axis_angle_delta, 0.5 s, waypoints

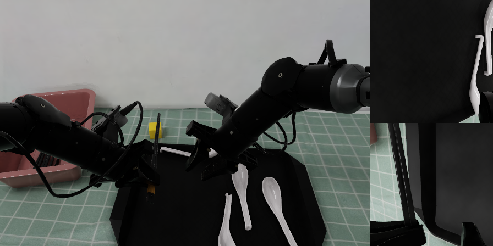R 335 5 129, 0 57 -82, -10 -81 -57, 32. L 312 94 128, 14 -65 -74, -4 -75 66, 5. Camera 8 30 529, 75 0 -66, -1 -100 -1

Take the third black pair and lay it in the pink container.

right position: -1.2 -3.5 -2.6; rotation: -0.94 0.28 -0.17 20.0; gripper: 4.3
left position: 4.8 9.5 -0.7; rotation: 0.96 0.17 0.24 9.2; gripper: 0.0
